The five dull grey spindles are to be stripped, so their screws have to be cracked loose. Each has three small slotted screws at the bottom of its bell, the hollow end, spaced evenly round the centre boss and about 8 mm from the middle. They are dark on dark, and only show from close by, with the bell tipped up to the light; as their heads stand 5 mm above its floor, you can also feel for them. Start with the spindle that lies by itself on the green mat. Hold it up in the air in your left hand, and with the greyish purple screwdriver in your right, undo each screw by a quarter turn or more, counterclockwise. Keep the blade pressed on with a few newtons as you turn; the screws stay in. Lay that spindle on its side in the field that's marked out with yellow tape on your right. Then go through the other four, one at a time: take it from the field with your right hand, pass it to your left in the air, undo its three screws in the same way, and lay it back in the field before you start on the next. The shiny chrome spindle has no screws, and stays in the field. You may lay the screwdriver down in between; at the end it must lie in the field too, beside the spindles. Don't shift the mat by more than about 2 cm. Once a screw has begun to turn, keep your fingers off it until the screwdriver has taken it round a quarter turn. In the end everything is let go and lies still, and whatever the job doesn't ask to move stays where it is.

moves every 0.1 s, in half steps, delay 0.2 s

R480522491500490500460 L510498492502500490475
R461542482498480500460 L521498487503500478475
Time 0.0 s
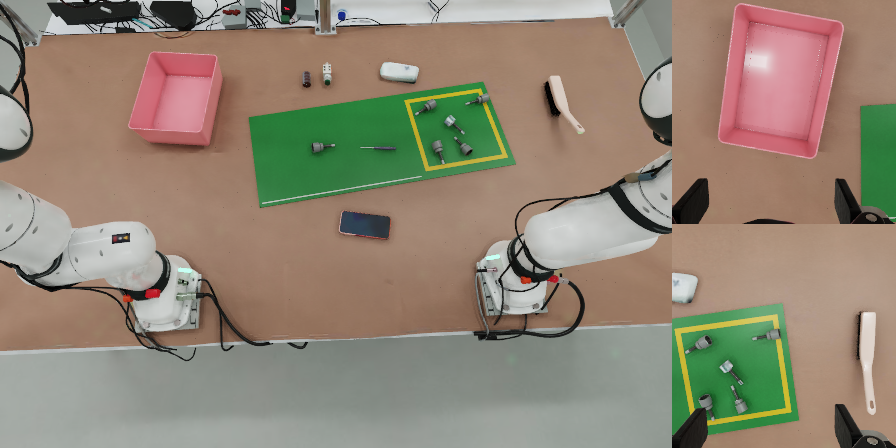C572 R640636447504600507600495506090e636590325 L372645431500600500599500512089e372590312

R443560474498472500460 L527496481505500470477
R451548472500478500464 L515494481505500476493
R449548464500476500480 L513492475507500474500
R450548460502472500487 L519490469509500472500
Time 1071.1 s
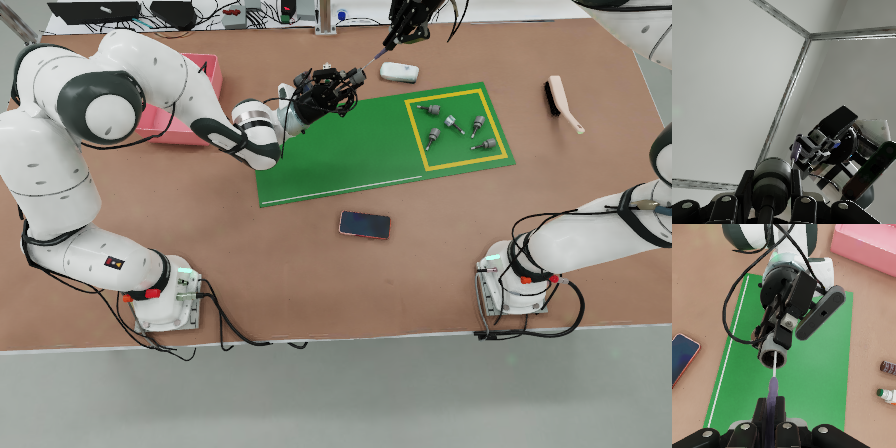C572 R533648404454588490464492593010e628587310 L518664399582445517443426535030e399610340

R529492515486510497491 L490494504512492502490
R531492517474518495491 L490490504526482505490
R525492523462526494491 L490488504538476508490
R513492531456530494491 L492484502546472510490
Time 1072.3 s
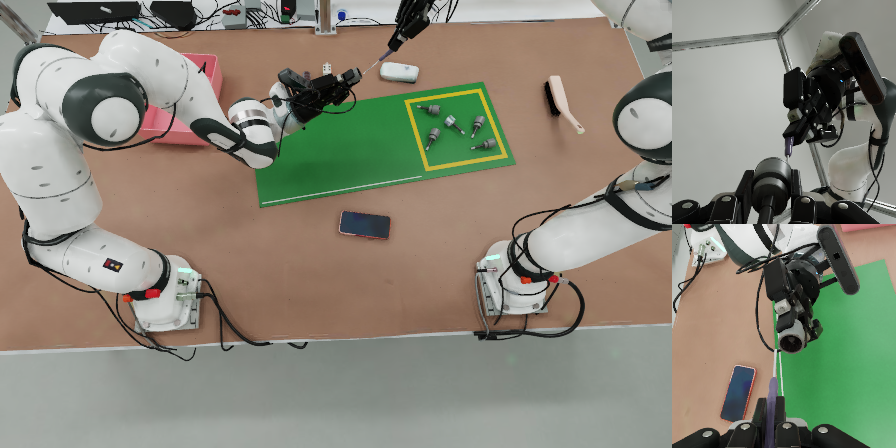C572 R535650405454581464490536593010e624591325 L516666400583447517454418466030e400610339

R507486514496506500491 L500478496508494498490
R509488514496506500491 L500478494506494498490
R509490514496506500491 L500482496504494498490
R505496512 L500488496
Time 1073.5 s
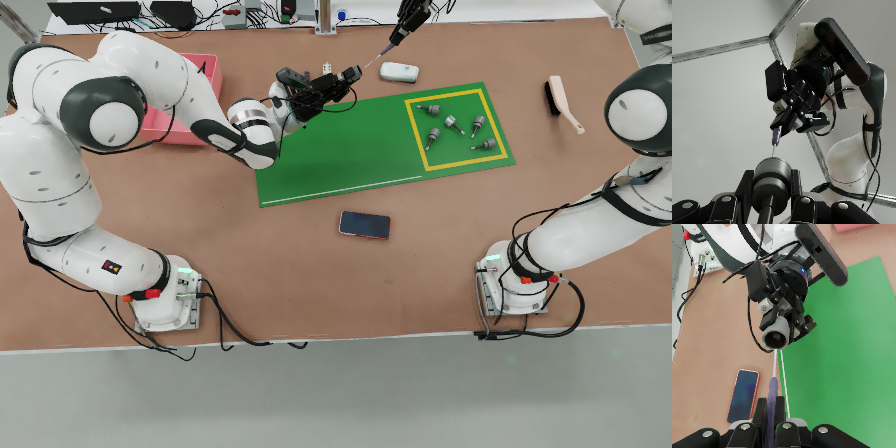C572 R536648408453580463493538592010e623592328 L515663400582446518456420460030e401608337

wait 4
R494498498
R486496497
R484500497502500502491
R482504497
R486508501502500504491
R488512503
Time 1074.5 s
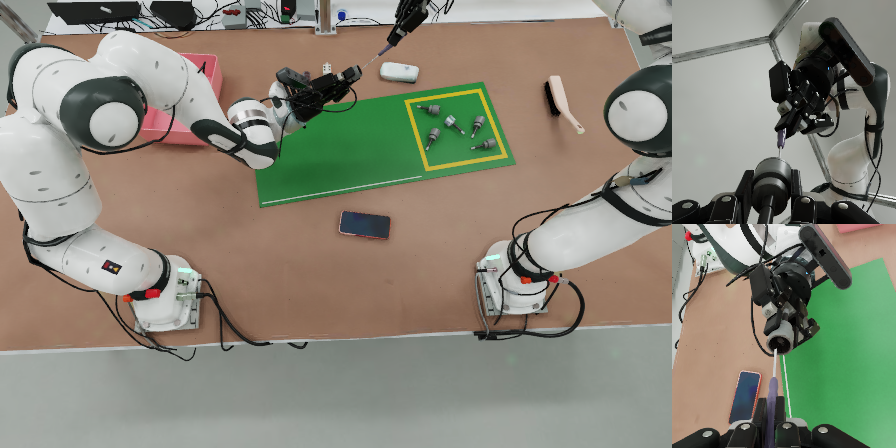C572 R535648407453580463492539592010e623592328 L516663400582446518456420460030e401608337

R492518504
R494522504
R496524504
R498524502
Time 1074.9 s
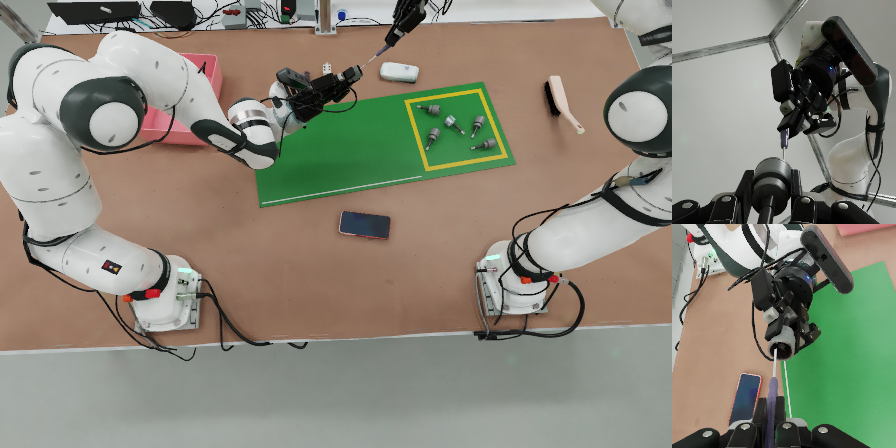C572 R533648406453580463492538592010e623592328 L516663400582446518456420460030e401608337

R498522502
R498522502
R496520502
R496518502
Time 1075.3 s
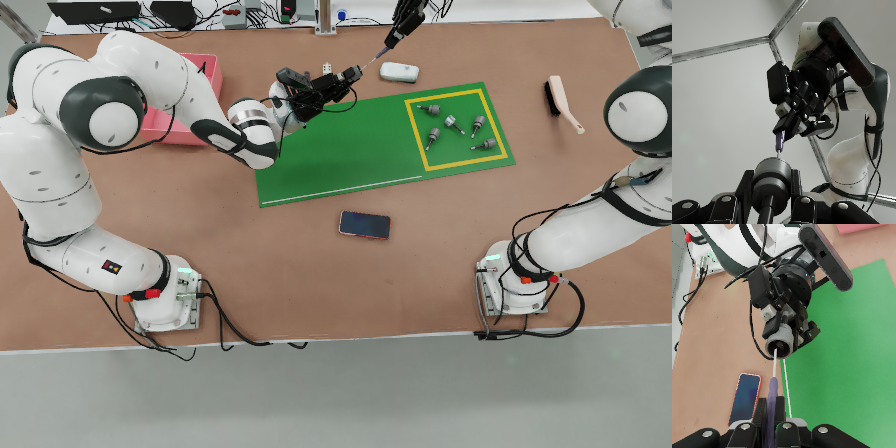C572 R534650406453580462493539592010e623592328 L516663400582446518456420460030e401608337

R496516502
R496516502
R496514502
R498512502
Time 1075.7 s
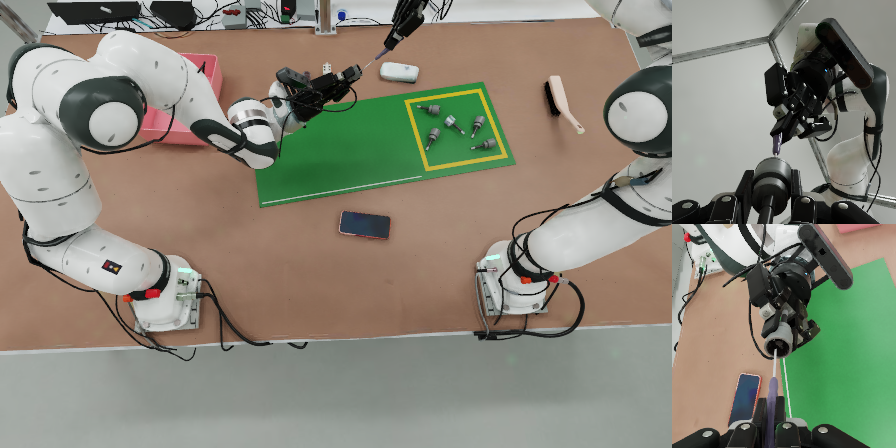C572 R533651406453580463493539592010e623592328 L515662400582445518455420460030e400608337

R500508500
hold
hold
hold
